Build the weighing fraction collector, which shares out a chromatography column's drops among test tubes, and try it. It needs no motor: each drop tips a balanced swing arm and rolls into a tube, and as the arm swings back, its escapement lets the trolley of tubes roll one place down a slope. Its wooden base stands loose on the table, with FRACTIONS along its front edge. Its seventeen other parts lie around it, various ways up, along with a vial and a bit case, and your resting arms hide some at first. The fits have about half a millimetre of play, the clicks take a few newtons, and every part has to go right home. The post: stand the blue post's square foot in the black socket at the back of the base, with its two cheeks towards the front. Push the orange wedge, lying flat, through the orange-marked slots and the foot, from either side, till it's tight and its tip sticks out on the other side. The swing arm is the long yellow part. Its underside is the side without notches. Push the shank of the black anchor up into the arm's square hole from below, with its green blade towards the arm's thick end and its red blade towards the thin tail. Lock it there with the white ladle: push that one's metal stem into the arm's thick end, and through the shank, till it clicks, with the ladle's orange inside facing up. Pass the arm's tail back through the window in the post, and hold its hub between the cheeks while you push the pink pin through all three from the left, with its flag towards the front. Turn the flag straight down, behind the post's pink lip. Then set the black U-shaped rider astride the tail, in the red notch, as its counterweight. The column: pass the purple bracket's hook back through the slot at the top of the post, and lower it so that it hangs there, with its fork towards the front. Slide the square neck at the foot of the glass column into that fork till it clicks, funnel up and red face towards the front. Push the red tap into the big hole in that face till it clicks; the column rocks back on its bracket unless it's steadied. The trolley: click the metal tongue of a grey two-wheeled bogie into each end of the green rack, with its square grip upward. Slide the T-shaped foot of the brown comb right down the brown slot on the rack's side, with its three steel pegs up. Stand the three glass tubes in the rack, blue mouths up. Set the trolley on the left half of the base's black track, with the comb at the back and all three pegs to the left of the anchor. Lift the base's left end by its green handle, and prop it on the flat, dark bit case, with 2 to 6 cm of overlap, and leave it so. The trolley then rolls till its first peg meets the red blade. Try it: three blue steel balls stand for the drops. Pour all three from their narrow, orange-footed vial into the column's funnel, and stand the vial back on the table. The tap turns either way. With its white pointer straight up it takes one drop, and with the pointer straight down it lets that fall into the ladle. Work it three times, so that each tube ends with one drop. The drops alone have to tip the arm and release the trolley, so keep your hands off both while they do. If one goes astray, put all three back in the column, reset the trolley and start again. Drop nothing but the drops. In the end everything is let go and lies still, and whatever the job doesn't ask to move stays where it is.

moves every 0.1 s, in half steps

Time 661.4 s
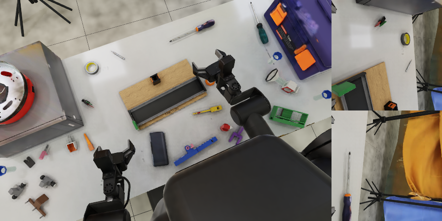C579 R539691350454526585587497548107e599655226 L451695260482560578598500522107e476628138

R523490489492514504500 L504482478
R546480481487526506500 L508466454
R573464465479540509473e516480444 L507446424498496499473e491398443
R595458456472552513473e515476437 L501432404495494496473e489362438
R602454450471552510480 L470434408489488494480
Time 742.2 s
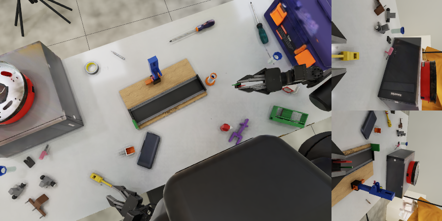C579 R568670307405531495489483598018e649613246 L444711208414527544546500589037e490634144

hold
hold
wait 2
L497498503496500492500
L494498504490500481500
L494494504484502468500e424446446
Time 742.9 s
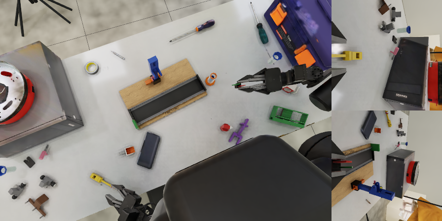C579 R568670307405531495489483598018e649613246 L443712209416534543546500589037e487631141

L494492504479502458500e399436446
L496488511480504456500
L497488509481502459500
L493488506487500472500
L493488506492500482500
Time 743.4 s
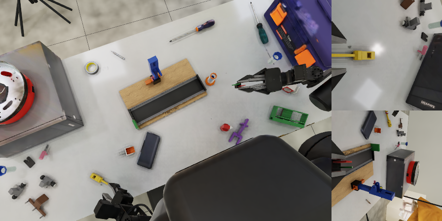C579 R568670307405531495489483598018e649613246 L441711210435569533546500589037e465617132

L499496502495500490500
L497496501
hold
hold
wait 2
L492512505
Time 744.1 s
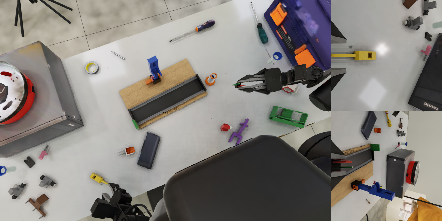C579 R568670307405531495489483598018e649613246 L441711210437571533546499589037e462616132

L481522510
L468530516
L465536519
L465536519
L470530517
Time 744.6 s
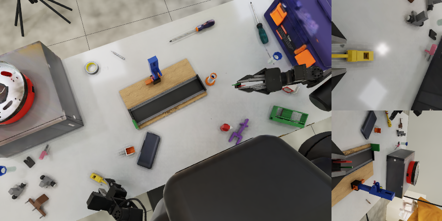C579 R568670307405531495489483598018e649613246 L434719214438571533546499589037e461622135

L476524514
L483516511
L486512510
L486512508
L487512506
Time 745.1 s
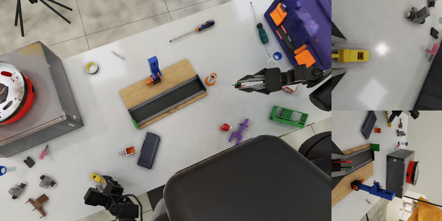C579 R568670307405531495489483598018e649613246 L430723216438571533546499589037e460626138

L490510505
L492510505
L494506504
L494506504
L492508505
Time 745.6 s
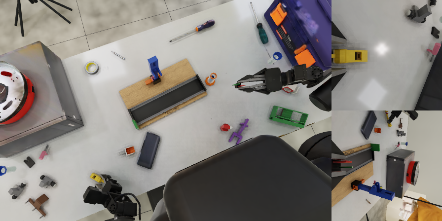C579 R568670307405531495489483598018e649613246 L428725217438571533546500589037e459627139

L494506504500500500463
L497502501500500500463
L499502502500500500476
L500502500500500500479
L500502500500500500479
L500502500500500500479
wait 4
L500488500
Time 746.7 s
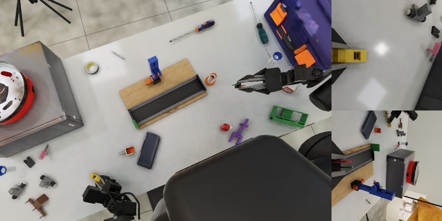C579 R568670307405531495489483598018e649613246 L428725217438571533546499589022e459627139

L499476502
L516446527513506494490
L534422551526512486490
L547420569535514481490
L555428578538516478490
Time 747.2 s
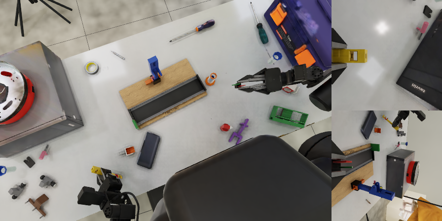C579 R568670307405531495489483598018e649613246 L435710229449568552552477582022e455621136

L557434583541516477490
L559436583542518477490e501498498
R481494506491504507490 L558438585542518477490e503506503
R462486511479508516490 L556438585542516477490
R435476514467512526490 L557436589543516475490
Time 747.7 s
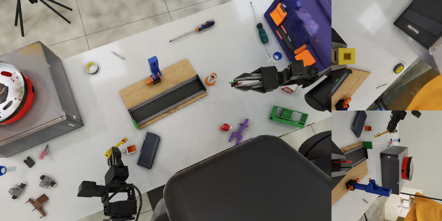C579 R565669309403526496493490599018e648614247 L449695249471553580555441559022e454621136

R419472517460516532490 L559438590543518475490
R413470517458516533490 L558438592545518476490
R412468519457516535490 L559442590545518476490
R411466521459516536490 L559442590543518475490
R412468519459516536490 L558442592542518477490
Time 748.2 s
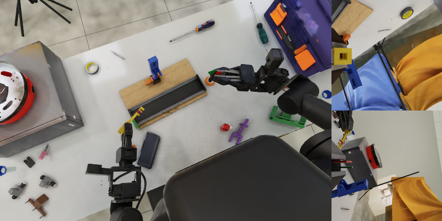C579 R544662314400496508507530595018e641626247 L465679272496520598544412520022e454632144

R410468518457516535490 L557440594545518476490e530570558
R408468517457516535490 L558440592545518476490e535572566
R409466516457514535490 L558440592545516476490
R407466515457514535490 L557442594545516476490
R405468514459516536490 L554448586540516478490
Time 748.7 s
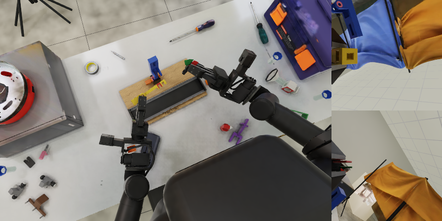C579 R522655320408474531505567574018e627642243 L481664295512477597523406475022e462649162

R402468511459516536490 L549452580537516482490
R404472505460514532490 L538464559527512484490
R408474500466512530490e399548461 L525474543519508490490
R430484493477508521490e423532472 L513488522510504495490
R452494491487504512490 L505494508e484502515
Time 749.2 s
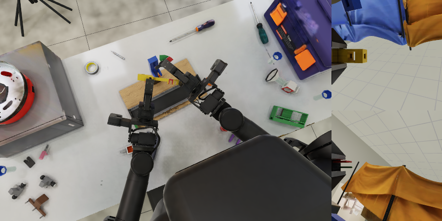C579 R500650321422465552493587548018e605655235 L488656308516455588509412454022e467657179

R475500493496502505490 L506500500e481500506
R487496495 L518500498
R492494497 L522502498
R492494497 L523504496
R494494498 L523504496
R494494498 L523504496
R492494497 L523504496
R492494497 L523504496
R494494498 L523504496
R492494497 L523504496
R492494497 L523504496
R492494497 L523504496
R492494497 L523502496
R492494497 L523504496
R490494503503492499490 L523504496
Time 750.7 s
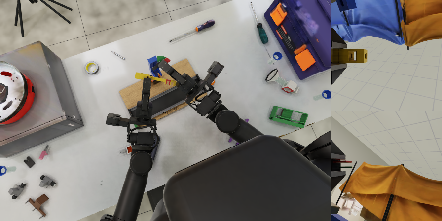C579 R497650321423465553492588547018e603655235 L486655309514455588510412453022e464657180

R489492507504486495490 L523504496
R486488510507484494490 L523502496498506499490
R484488509506484496490 L525502496498506499490
R483488506504484495490 L525502494500506500490
R484490503503488497490 L528502493500508500490
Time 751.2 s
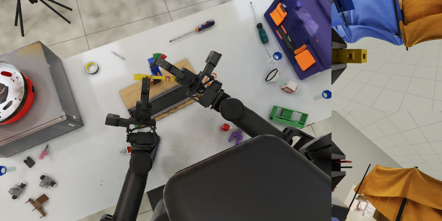C579 R495649323415467542490587548018e606654243 L485656309513455588510412454022e464657180

R484490498503490497490 L528502493500508500490
R479494492503490497490 L530502494498508499490
R480494491503492499490 L532502495498508499490
R483496489500494500490 L532502495498508499490
R487496489 L534502493498510499490
